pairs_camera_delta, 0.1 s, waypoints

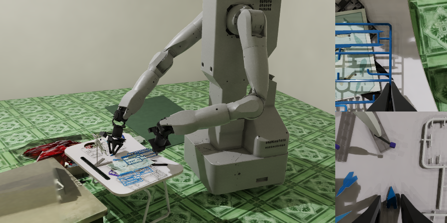R -307 229 2024, -23 97 -5, -66 -12 74, 24. L -59 219 1935, -21 68 71, 87 -20 45, 3. Base. Camera 926, 0 -94 -34

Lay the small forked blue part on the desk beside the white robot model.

R: position x=+8 y=-13 z=-5 rotation rx=-0.4 ry=+0.4 rz=+0.1 grip=+1 | L: position x=-2 y=+19 z=-41 grip=-3 | base forward=+0 left=+0 turn_left=+0.0
